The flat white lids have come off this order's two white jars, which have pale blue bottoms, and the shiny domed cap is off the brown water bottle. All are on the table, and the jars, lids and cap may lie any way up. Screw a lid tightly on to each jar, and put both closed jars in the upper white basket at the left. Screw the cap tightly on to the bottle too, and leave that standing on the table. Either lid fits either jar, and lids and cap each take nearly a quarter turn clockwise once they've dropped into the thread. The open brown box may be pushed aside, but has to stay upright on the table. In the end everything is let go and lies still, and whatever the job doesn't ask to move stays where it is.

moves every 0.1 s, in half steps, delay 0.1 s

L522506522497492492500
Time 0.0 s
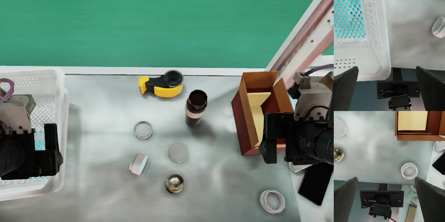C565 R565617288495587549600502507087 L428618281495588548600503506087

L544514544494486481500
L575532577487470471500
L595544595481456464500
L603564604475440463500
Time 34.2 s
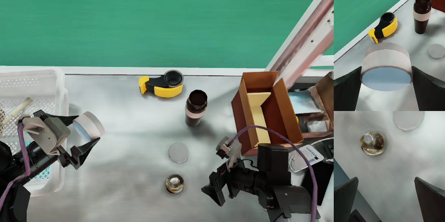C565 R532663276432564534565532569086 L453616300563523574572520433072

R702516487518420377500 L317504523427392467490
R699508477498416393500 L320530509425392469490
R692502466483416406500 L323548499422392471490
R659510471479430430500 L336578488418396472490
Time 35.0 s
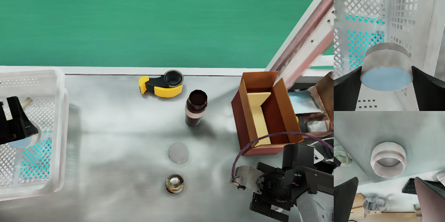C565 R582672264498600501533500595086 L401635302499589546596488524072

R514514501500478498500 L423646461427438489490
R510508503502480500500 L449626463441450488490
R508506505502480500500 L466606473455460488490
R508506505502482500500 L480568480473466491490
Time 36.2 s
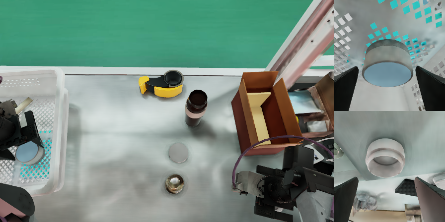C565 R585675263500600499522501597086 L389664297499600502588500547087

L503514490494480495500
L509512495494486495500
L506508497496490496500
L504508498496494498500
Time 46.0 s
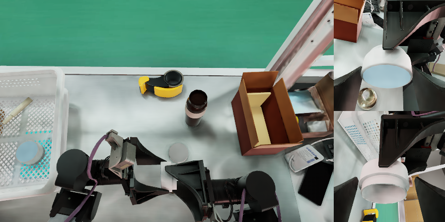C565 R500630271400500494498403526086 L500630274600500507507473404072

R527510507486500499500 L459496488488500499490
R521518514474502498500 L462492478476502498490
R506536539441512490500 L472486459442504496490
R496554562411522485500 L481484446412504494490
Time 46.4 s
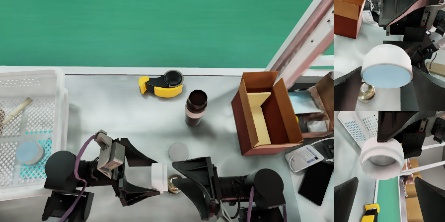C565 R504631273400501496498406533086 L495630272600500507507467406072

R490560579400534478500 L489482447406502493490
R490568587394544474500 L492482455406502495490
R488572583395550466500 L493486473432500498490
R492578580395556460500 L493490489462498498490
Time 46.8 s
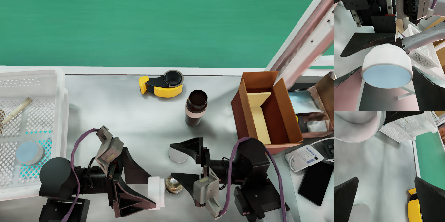C565 R502640285401515507496438578086 L494628265600501505504431428072

R499582574400562452500 L494490497484498498490
R505584569403564447500 L494490499492498499490
R514588560409568439500 L494492501494498499490
R521588556416572432500 L494494501
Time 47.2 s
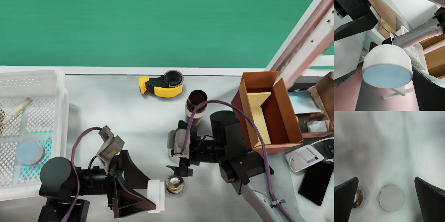C565 R500651295414548516512489599086 L494628264600501505504424435072

R530590547427574423500 L496494502
R536590544434574415500 L498494500
R545594538447574407500 L498496500
R551598539457572401500 L498496500
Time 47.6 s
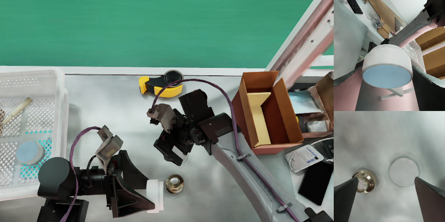C565 R503664301447584510545519587086 L493627264600501506504422437072

R551590531474558411500
R550578527487546424500
R539548516497530451500
R525524508501518472500
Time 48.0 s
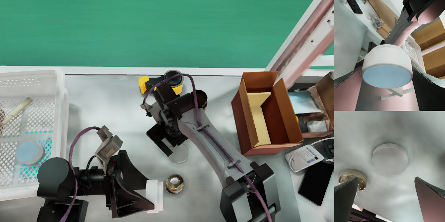C565 R508677306489599503572506569086 L493627264600501506504422437072

R516510500500510484500
R511510495497506490500
R507514491495504491500
R507516489495502493500
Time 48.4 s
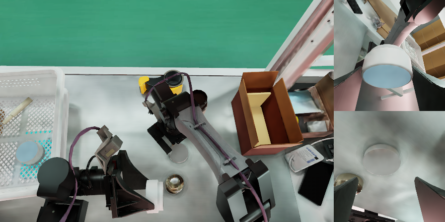C565 R510677307495600506576500565086 L493627264600501506504422437072

R505514490494500495500
R503510492
R503508492
R502506496
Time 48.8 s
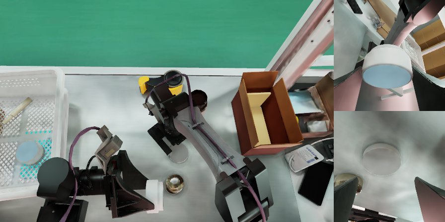C565 R510678307497600504576500565086 L493627264600501506504422437072

R502502496
R502502496
R502502496
R502502496
R502502496
R502502496
R502502496
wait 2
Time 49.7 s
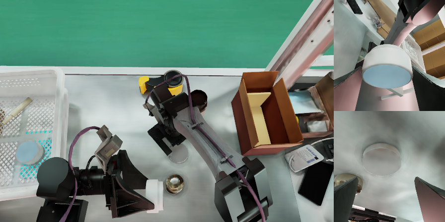C565 R510679306497600503576500565086 L493627264600501506504423437072

hold
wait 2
R499528486496500498500
R499558472494500495500
R496568476494500495500
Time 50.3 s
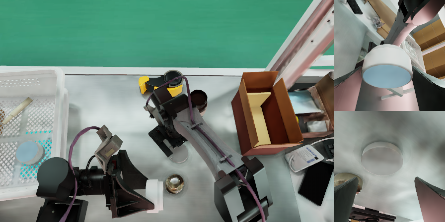C565 R511681304499600501576500565086 L493627264600501506504423437072

R493562487496502496500
R494544501
R498534502
R493512509
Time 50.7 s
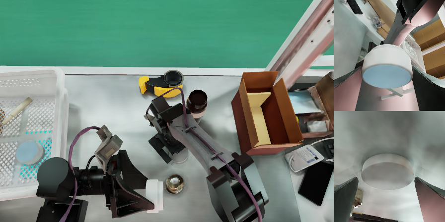C565 R511690301501600497576501565086 L493627264600501506504423437072

R488494519504500502500
R488494519
R486494521506500505500
R488494519506500503500
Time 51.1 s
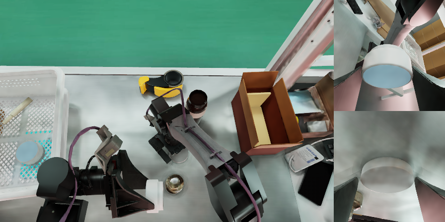C565 R511691302501600497576501565086 L493627264600501506504423437072

R488494519506500503500
R488494519506500503500
R488494519506500503500
R491496513
R495498508
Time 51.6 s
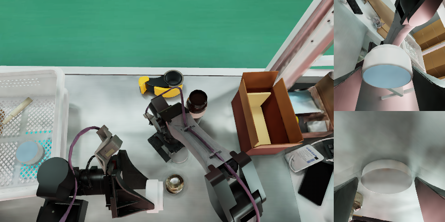C565 R510691303500600499576501565086 L493627264600501506504423437072

R498498504
hold
hold
hold
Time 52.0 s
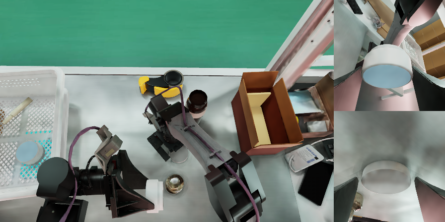C565 R509690304500600499576500565086 L493627264600501506504423437072

hold
hold
R500500500500500500460 L493508527494496499490
R500500500500500500460 L487516553488492499490
R498500500500500502460 L494524566482492498490
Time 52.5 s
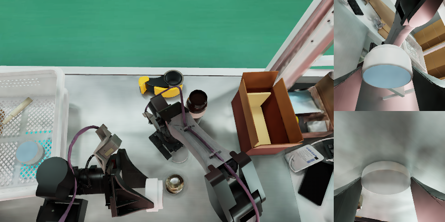C565 R510690304501600500576500565072 L493627264600501506504423436072

R498502498500500502460 L502528560474496498490
R496478500501500508460 L513518535478502498490
R494456499504498516490 L520510518482506498490
R480420500516490546490 L520504506488504499490
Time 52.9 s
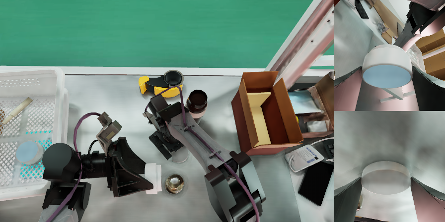C565 R509690304500600500576500565072 L492630274600500508505420440072

R472386499525480573490 L516504502488504499490
R471364489537466592490 L510506501490502499490
R474368477545456601490 L510506503490500501490
R478384456549444595490 L510508503490500501490
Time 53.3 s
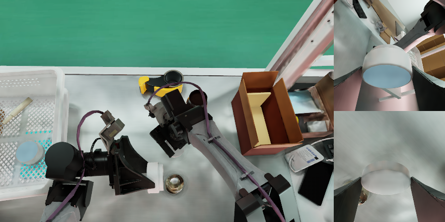C565 R505675306465592517568512572072 L493630274600500507504419442072

R478394440556436588490 L510506503
R483396430567430579490 L506504505
R487394422576428571490 L504504504
R496396413585430560490 L502504504
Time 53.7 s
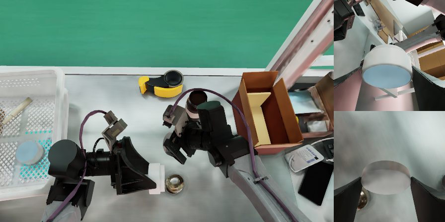C565 R503658303423557530540506591072 L494630274600500505503417444072

R501400406592432551490
R510406398599434542490
R516414395601438534490
R518430391600444524490
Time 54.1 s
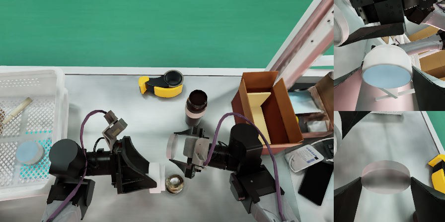C565 R503640293404518523515461591072 L494630275600501506504417444072

R519446387595450517490
R506472396571458511490
R495496405546464504490
R489512427522472500490
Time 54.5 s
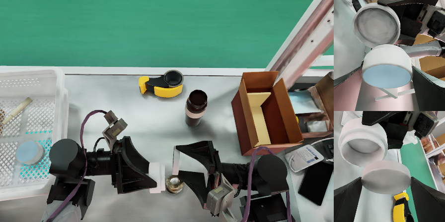C565 R505629280400500505503423564072 L494631275600501506504417444072

R489514445512480499490
R494514461506488501490
R498514474504494500490
R502514482
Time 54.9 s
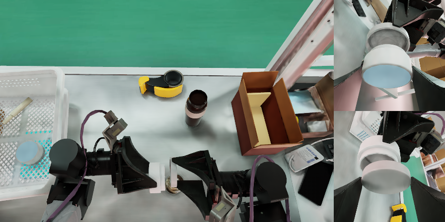C565 R503629274400500496498419558072 L494631275600501506504417444072

R502512484
R502514484
R502512484
R501508488
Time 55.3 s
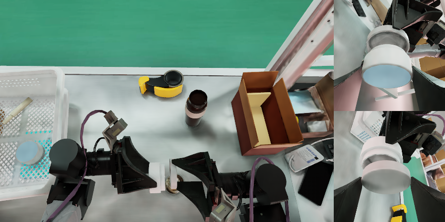C565 R503630273400500495497419558072 L494631275600501506504417444072

R501504492
R500504496
hold
hold
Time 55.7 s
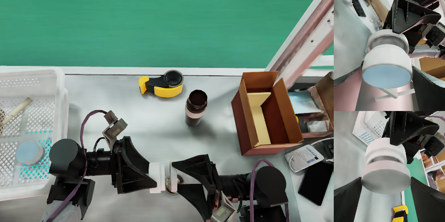C565 R504630271400500495497418558072 L494631275600501506504417444072

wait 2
R497500506500504500490 L505500507500496500490
R495500512500508500490 L509500515500492500490
R489498515500508500490 L513498513500492500490
R486498517500508500490 L515498511500494500490
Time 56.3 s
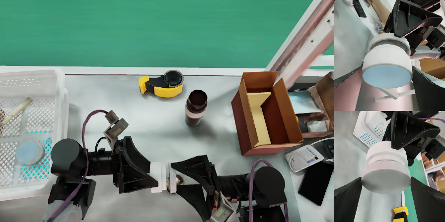C565 R503631271400500494497418558072 L495631275600501507505417444072

R484498519500508500490 L517496508
R480496516 L519498508
R485494515 L513498507
R483492508500500500490 L514496503
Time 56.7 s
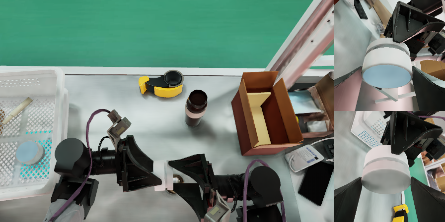C565 R501631273400500497498419558072 L496631276600501509506417445072

R484490502 L514494497502502498490
R484490500 L514494497
R484488496490494501490 L513494493510502501490
R485490493478492500490 L513494489520504502490
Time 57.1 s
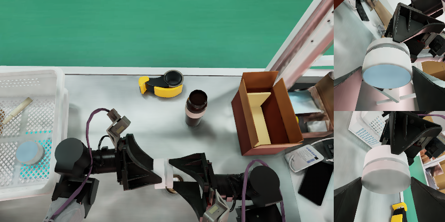C565 R501631273400500499499418558072 L496631277600501510506417444072

R485488491456492500490 L513492485546506502490
R485486489440492498490 L514488483568506504490
R485484489426490499490 L514486481582506504490
R487484487420490498490 L514484481590506505490
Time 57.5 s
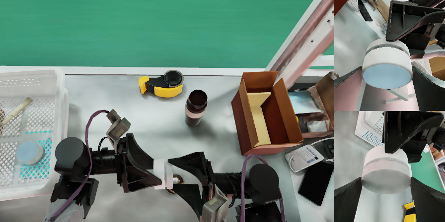C565 R501632273400500499499427569072 L496632277600501509507423436072

R489484489414490498490 L514488483592506505490
R491488491414492496490 L507492487588502504490
R491490491412492496490 L507494485590502505490
R491494491412492496490 L507496485588502504490
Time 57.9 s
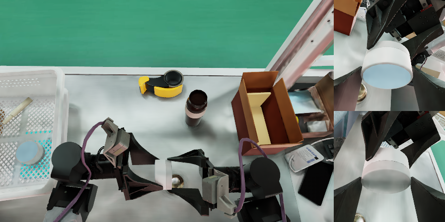C565 R501631273400500498498461592072 L497630275600500507506460409072

R491496493410492495490 L507498485588502504490
R491496493410492495490 L507498487588502504490
R491494493410494495490 L509498487590500505490
R493494493410494495490 L509498489590500505490
